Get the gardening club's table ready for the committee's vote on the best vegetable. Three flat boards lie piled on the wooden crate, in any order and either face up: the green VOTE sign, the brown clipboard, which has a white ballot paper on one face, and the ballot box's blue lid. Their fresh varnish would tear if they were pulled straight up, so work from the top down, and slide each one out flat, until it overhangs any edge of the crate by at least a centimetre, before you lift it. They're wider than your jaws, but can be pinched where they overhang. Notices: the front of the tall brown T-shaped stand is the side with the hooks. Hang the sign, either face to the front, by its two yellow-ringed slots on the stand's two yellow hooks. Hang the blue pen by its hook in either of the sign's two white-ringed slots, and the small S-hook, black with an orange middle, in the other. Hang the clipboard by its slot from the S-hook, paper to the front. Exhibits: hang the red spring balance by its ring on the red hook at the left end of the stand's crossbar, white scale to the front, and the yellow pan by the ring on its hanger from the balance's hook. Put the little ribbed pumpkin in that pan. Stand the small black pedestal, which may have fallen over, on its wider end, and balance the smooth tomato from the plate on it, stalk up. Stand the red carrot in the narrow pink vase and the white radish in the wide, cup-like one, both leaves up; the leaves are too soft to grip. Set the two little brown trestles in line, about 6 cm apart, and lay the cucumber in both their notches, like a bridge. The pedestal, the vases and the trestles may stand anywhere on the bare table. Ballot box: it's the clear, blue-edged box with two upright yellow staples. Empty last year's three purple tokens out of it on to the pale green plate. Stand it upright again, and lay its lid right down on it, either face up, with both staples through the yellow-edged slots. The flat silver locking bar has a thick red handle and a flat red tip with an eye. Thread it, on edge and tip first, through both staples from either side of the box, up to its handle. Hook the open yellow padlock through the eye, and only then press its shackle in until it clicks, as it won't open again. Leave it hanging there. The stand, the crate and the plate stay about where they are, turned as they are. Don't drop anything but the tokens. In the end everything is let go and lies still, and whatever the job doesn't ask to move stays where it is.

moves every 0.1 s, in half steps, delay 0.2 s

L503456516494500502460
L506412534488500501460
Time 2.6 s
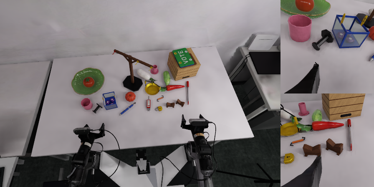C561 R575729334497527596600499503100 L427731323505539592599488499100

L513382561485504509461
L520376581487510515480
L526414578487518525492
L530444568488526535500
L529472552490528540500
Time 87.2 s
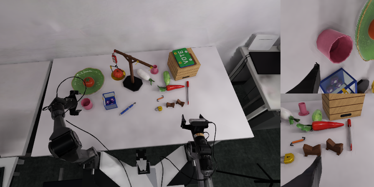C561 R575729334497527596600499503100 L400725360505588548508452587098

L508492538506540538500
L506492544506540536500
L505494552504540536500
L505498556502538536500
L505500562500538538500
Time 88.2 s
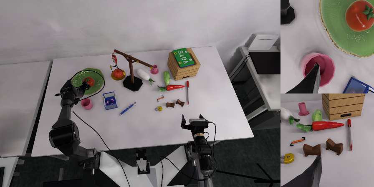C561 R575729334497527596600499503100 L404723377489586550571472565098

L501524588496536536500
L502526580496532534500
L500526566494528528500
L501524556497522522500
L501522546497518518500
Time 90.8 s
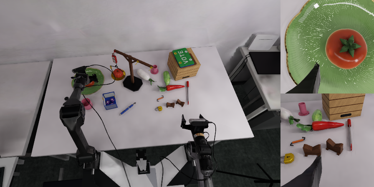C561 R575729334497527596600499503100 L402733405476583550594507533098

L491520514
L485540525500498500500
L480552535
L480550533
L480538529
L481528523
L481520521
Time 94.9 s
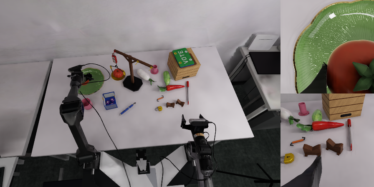C561 R575729334497527596600499503100 L392738410475583549593507536080

L443478439498494500500
L445476437500494500500
L449476439
L451476439502496500500
L451476439504496500500
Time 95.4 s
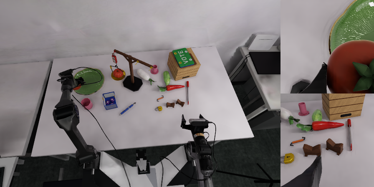C561 R575729334497527596600499503100 L380734398473585545591507541080

L455478441504494500500
L470482460
L478484469
L482486471504500500500
L482486471502498500500
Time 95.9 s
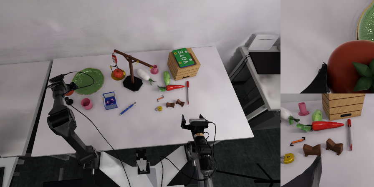C561 R575729334497527596600499503100 L372732386472585544589506545080

L483486475
L487486479
L491490481502500502500
L491492483
L491492483
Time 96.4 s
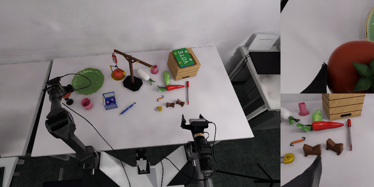C561 R575729334497527596600499503100 L368730380472585544588505547080

L491490485504500502500
L491488489
L494490496
L496490500
L498492502
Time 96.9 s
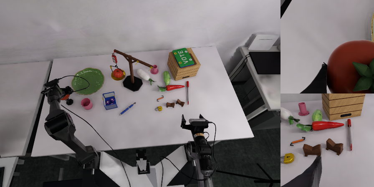C561 R575729334497527596600499503100 L367730377471585543588505548080

L498492502
L498492502
L498492502
L498494502
L500496500
hold
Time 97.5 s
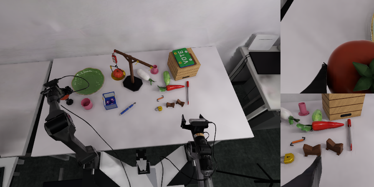C561 R575729334497527596600499503100 L367729377471585544588505547080

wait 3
L500512502498500500500
L502522502496500498500
L502530502
L504532500
L504532500494502498500
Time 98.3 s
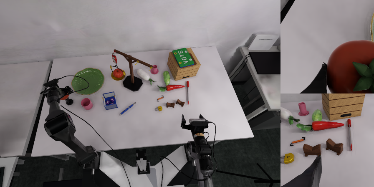C561 R575729334497527596600499503100 L367729377471584545588506547080

L504530502
L504528502
L504528502
L504528502
L504524502
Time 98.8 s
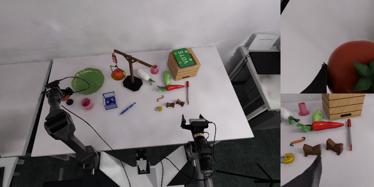C561 R575729334497527596600499503100 L367733377471585544588506547080

L504518502
L504514502
L504512502
L504512502
L504512502
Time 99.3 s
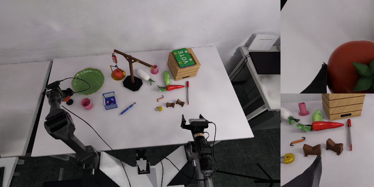C561 R575729334497527596600499503100 L366735377471585544588506547080

L502510500
L502506500
hold
hold
L502502500500500500520
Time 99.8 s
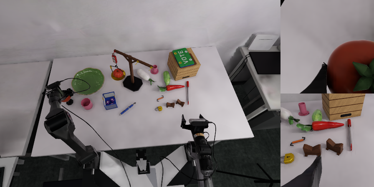C561 R575729334497527596600499503100 L366736377472586543588506547080

L502500500500500500520
L500500500500500500513
hold
hold
hold
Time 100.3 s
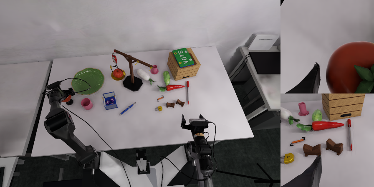C561 R575729334497527596600499503100 L367736377472586543588506547099

hold
L502488492
L505474486
L511454475
L516436467
L518424461
L520418457
L514442469
